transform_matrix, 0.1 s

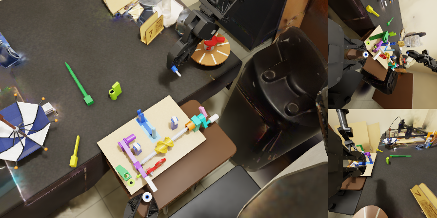R 476 -88 150, -3 70 -71, 0 -71 -70, 13. L 227 173 43, 54 -67 -50, -78 -62 -2, 24. Camera 134 182 787, 35 -24 -91, -58 -82 0
right matrix: 1.000 -0.004 -0.029 0.476 0.018 -0.712 0.702 -0.088 -0.023 -0.702 -0.712 0.150; gripper: 0.013
left matrix: 0.299 -0.784 0.544 0.227 -0.404 -0.621 -0.672 0.173 0.865 -0.018 -0.502 0.043; gripper: 0.024

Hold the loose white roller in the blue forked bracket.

right matrix: 0.998 -0.061 -0.010 0.477 -0.037 -0.718 0.695 -0.049 -0.050 -0.694 -0.719 0.128; gripper: 0.000
left matrix: 0.208 -0.853 0.478 0.204 -0.503 -0.512 -0.696 0.176 0.839 -0.096 -0.536 0.069; gripper: 0.000
